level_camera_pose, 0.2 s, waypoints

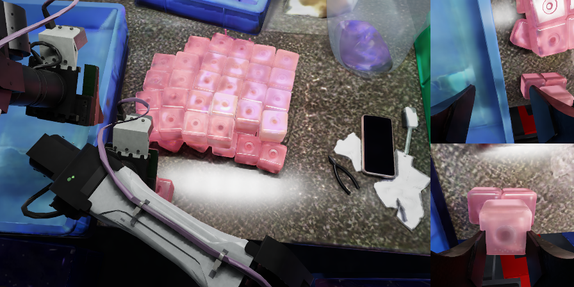R -152 591 156, 10 88 47, 99 -2 -17, 45. L -255 509 276, 15 88 45, 97 -6 -21, 69. Camera 705, 0 92 39, 100 0 0
R462648289510588547599498483045 L436627319515588545597494479069

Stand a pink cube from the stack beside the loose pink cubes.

R462650290511587548598498481034 L434619318511584553598499481070
